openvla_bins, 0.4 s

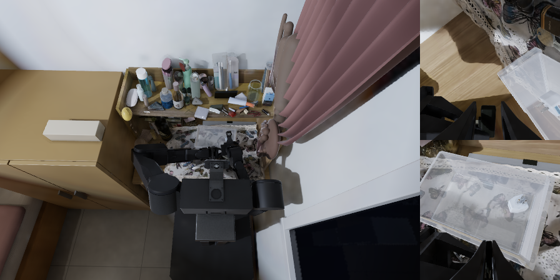R 94 30 1298, -23 -23 95, 97 -16 19, 7. L 89 70 1313, 96 -8 26, -26 -8 96, 27. Camera 1303, 1 -46 -89

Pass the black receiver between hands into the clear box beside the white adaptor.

129 129 124 128 128 128 0 121 129 126 130 128 128 73
